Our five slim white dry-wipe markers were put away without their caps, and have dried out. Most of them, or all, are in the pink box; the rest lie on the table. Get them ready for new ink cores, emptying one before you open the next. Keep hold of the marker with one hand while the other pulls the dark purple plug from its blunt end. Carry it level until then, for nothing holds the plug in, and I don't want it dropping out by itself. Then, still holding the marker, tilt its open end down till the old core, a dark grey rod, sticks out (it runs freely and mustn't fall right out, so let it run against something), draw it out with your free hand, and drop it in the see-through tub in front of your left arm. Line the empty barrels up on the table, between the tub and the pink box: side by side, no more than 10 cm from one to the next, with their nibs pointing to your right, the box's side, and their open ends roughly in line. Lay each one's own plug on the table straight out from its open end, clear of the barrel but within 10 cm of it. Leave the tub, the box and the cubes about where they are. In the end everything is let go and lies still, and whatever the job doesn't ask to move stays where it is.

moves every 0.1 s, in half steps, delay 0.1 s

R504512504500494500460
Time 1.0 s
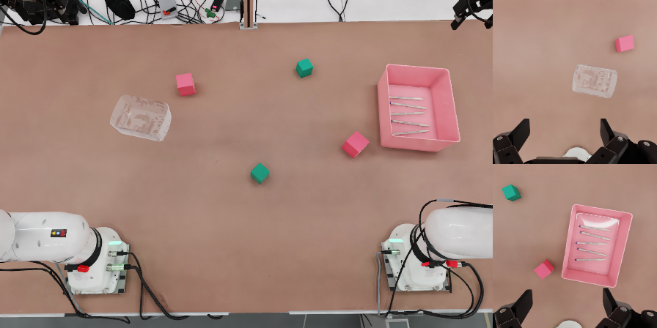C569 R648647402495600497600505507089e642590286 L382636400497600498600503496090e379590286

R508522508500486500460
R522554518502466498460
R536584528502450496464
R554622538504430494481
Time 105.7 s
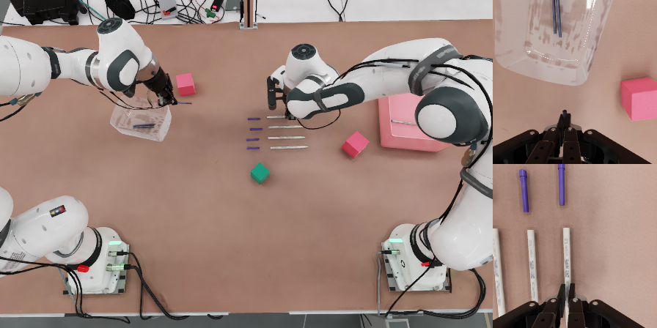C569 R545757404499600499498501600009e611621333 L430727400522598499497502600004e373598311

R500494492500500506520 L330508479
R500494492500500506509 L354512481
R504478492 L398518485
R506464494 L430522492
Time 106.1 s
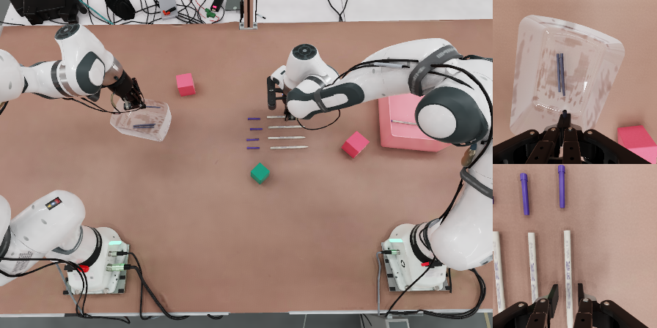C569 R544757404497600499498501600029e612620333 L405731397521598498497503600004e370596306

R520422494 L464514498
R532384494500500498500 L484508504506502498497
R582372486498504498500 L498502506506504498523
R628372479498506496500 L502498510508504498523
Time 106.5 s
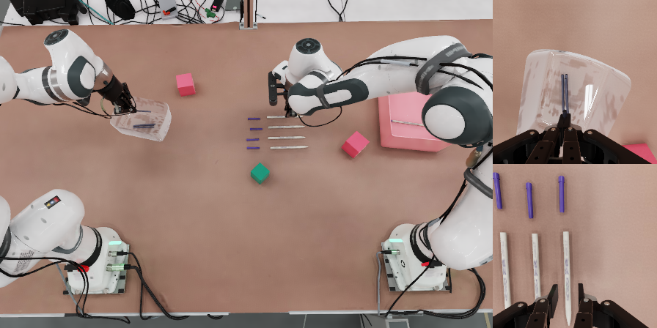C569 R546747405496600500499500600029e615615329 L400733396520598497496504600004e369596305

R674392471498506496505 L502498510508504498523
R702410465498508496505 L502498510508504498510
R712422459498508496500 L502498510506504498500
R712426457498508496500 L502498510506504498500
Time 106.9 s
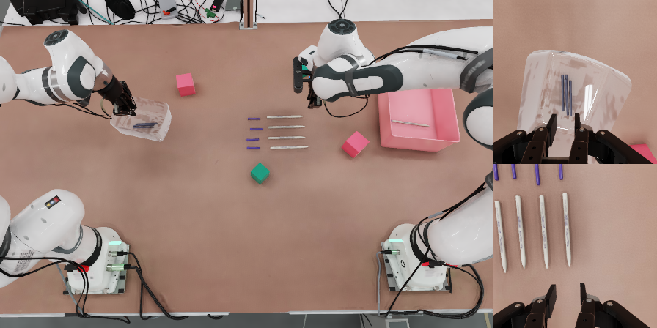C569 R571733405496600499503501600035e626603319 L399733396520598498496503600027e369596305

R708432459500508496500 L502498508506504498500e512498498
R704436459500508496500 L504498504e512498498
R702450461500508496500 L504498502
R702464461500508496500 L504496498
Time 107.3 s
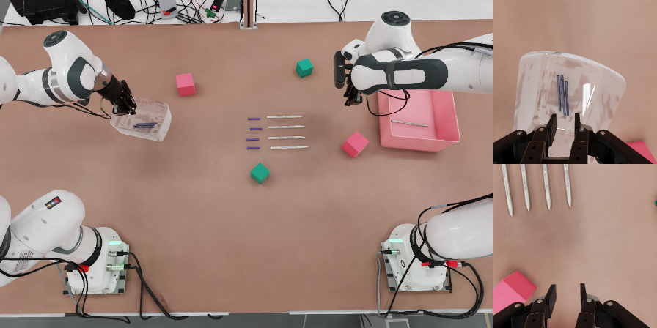C569 R603726402497600499507501600035e635596306 L399734397521598500498500600027e369596306

R700476463500508496500 L502494498
R700482465498508498500 L500494498
R698486469500508498500 L496494498
R696486473500508500500 L496496498
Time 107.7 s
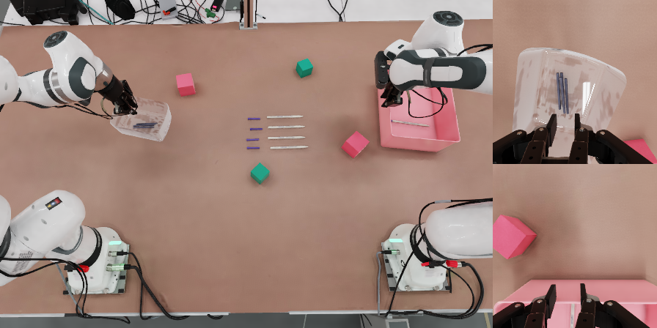C569 R635725398499600499512501599035e640593299 L400733397522598500498500600027e370596305

R690490475500508500500 L496496498
R686494479502508498500 L498498496
R646532483502506498500
R608572489
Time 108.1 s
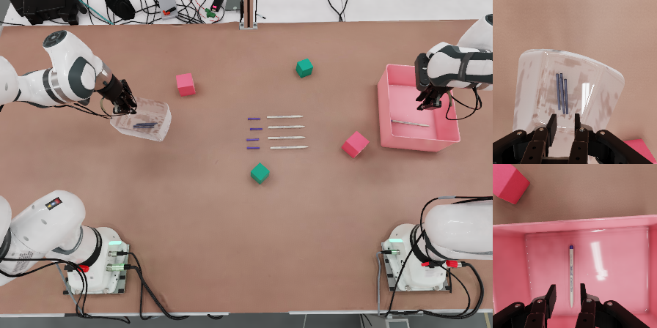C569 R664725395499600499517501599035e645593299 L400733397521598501498500600027e370595305

R558612494
R524642500498500498500
R506624506
R502598508
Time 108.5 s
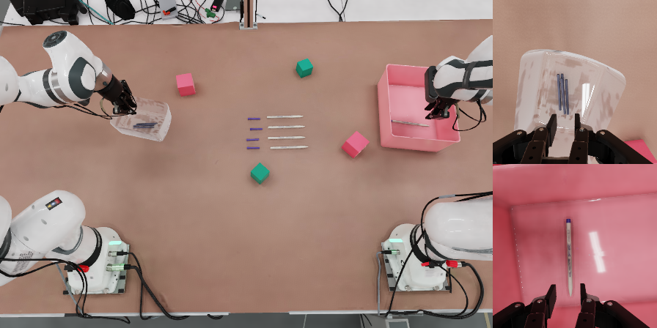C569 R671742393499600500518500598035e649596306 L400733397521598501498500600027e370595305

R502554512
R500520516
R500498518
R500490518
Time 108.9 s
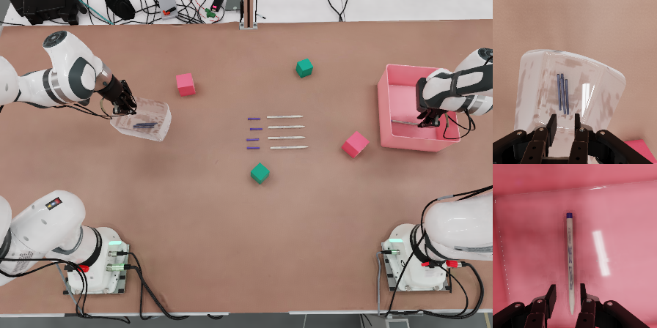C569 R671750392500600499517501598035e650599314 L400733397521598501498500600027e370595305

R500492516
R500492514
R498494510
R498496506
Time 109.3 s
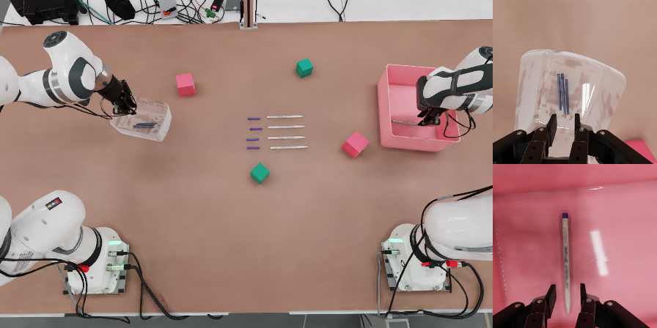C569 R672749394500600500517500598035e650599314 L400733397521598500498500600027e370595305

hold
hold
hold
hold
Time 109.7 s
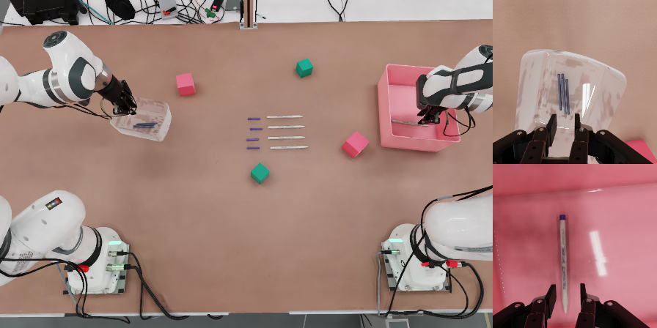C569 R671749394500600500517500599035e650599314 L400733397521598500498500600027e370595305

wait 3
R500506500
R500510500
R500516500
R500522500
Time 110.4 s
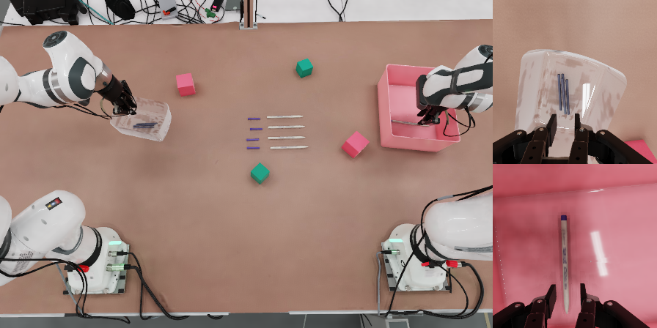C569 R671749394500600499517501598035e650599315 L400733397521598500498500600027e370595305

R502524500
R502524502
R502526506
R502524508
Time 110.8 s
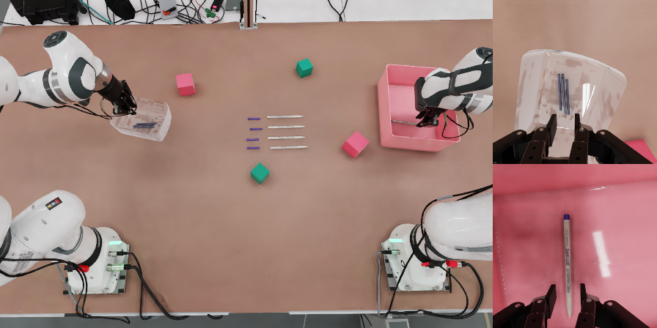C569 R671752393499600498517502598035e650600316 L400733397521598500498500600027e370595305

R502524508
R502524508
R502522508
R502520508
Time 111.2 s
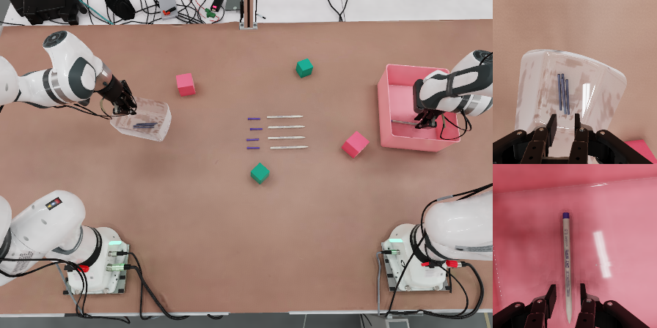C569 R671754393499600498518503598035e651601318 L400733397521598500498500600027e370595305

R502520508
R502518508
R502520508
R500500500500500500500
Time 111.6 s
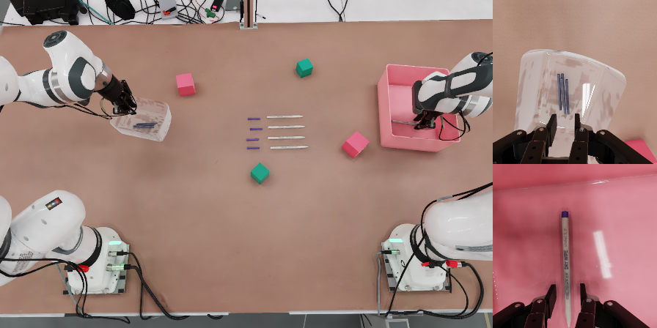C569 R671756393499600498518502598035e651602319 L400733397521598500498500600027e370595305

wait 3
R500498500
R500494500
R500494500
R500496500
R500496500
R500496498
R500496498
R500496498
R500496498
R500496498
R500496498
R500496498
R500496498
hold
hold
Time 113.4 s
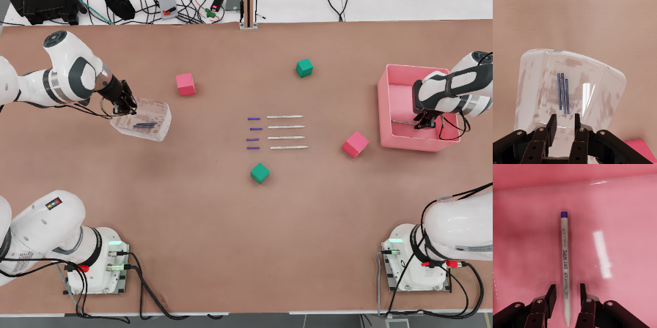C569 R671755393499600498518503598035e651602319 L400733397521598500498500600027e370595305

hold
hold
hold
hold
R500500498500500500466
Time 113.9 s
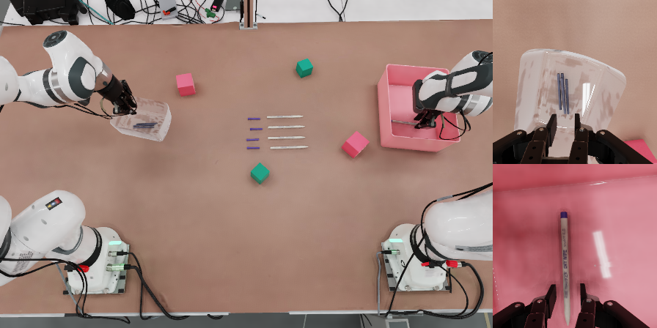C569 R671755393499600498518503598035e651602319 L400733397521598500498500600027e370595305

R500500498500500500466
R500500498500500500467
R500502498500500500484
R500498498500500500491
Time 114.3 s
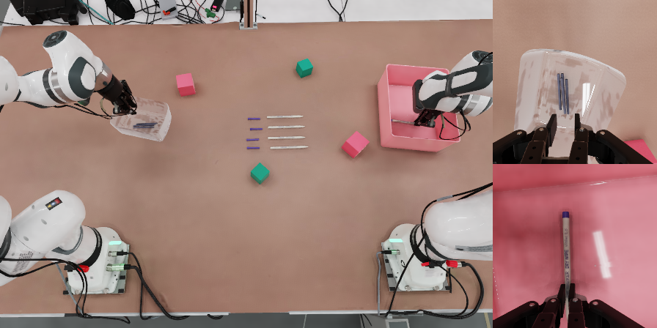C569 R671755393499600498518503598009e651602319 L400733397521598500498500600027e370595305

R500496498500500500491
R500478498500500500491
R500458498
R500418498
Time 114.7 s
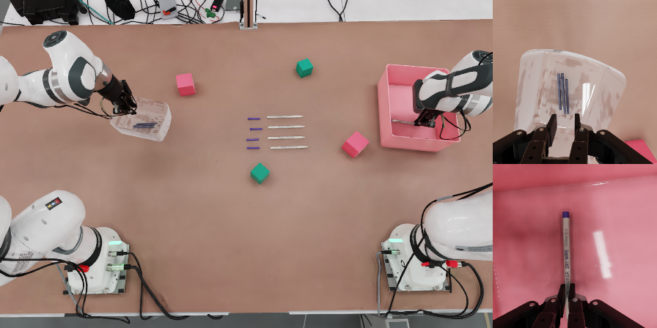C569 R671753393499600497518503598009e650600316 L400733397521598500498500600027e370595305

R500384500
R492356500
R484340502
R448362508502496498491 L518500504
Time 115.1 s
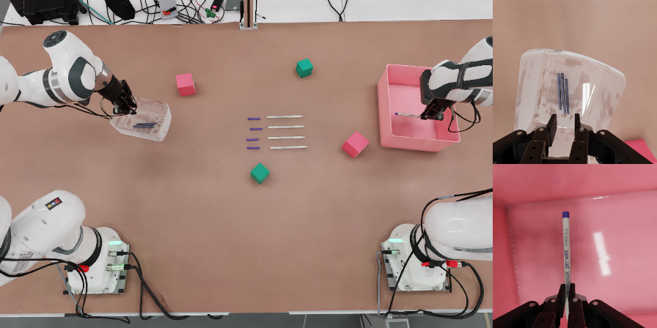C569 R670736393498600497517504598009e648595306 L400733397521598500498500600027e370595305

R416390518502496496491 L536500506
R368438527502494496491 L580500512
R336476537502494496491 L618500519500500498500
R318500541500492496491 L656502525
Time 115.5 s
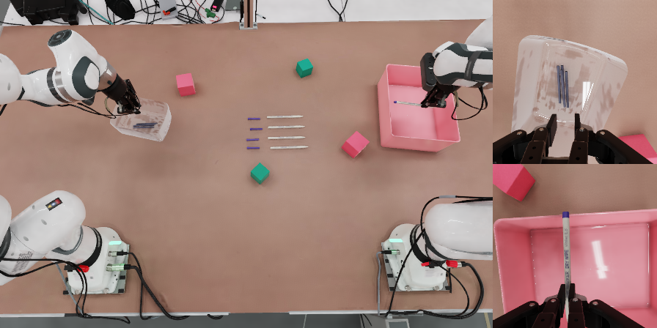C569 R653721395498600499514502599009e643592295 L408732398522598500497501600027e371596307

R312508543500494496491 L678502531
R314508549500494498491 L688506535502502498500
R316510557500494498491 L688508539
R316516563500494498491 L684512541502500496500
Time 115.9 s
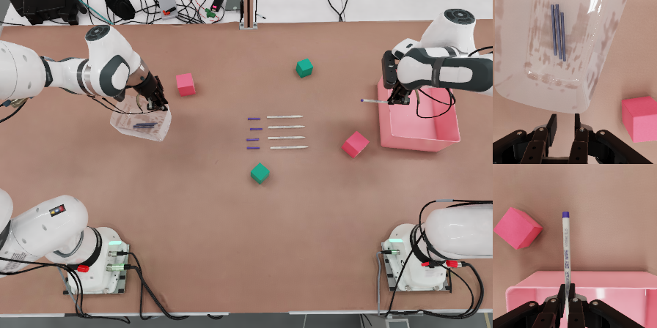C569 R623720397499600499509501600009e638592296 L436730400523597499498501600027e374600315

R316522565498494498491 L682514543
R314534567498494498491 L682516543e572560582
R312546567498494498491 L684516543502502498500e584566576
R312562567498494498491 L684516541
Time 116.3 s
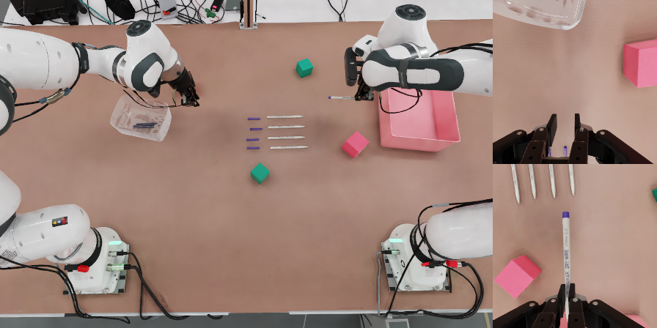C569 R595721402499600500504500600009e633595305 L465730405526596500497501600027e382607325

R312574565498494498491 L684514539
R312582565498494498491 L676520539500500502500
R312588565498494498491 L668528541
R336594561 L646550537
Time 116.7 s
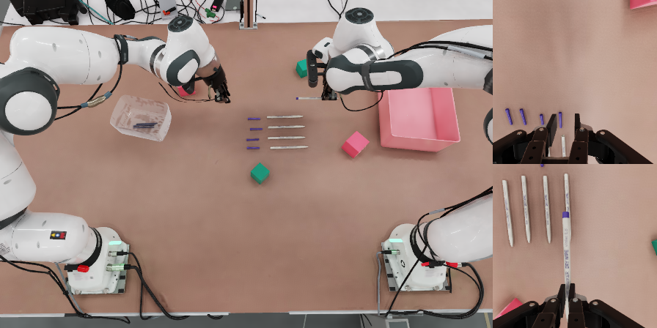C569 R568729406499600500499500600009e625603318 L493730408528596499497502600027e395617334

R356602559500498498491 L628570535
R402598549 L606586527504502504500
R438592544 L592594522504502504500
R470570538 L576582518504502506500
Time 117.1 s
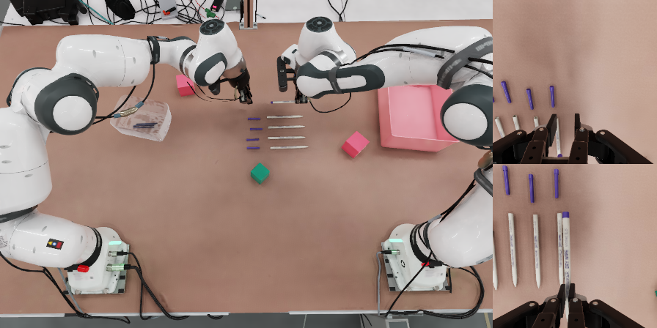C569 R551741410499600498497502600009e617613329 L510740410529596498497503600027e406630340

R484550534 L568566516506502506500e572576506
R490532530 L556540514506502506500e562556496
R488522526 L548522512506502506500
R488520524 L536508506506500506500
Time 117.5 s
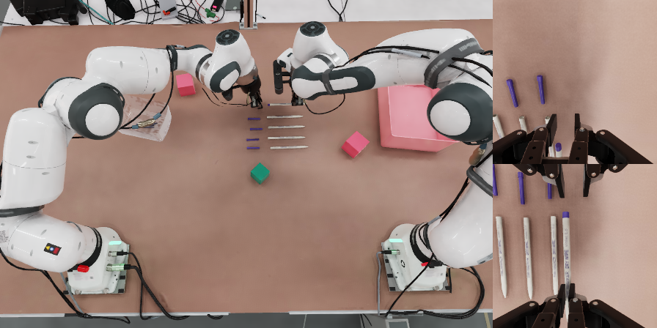C569 R550745411500600497497503600009e615617332 L518748411528596498498502600027e413640342

R488520522 L526504504504500504500
R488522520 L514504502
R488522520 L508506500
R488522518 L506508498
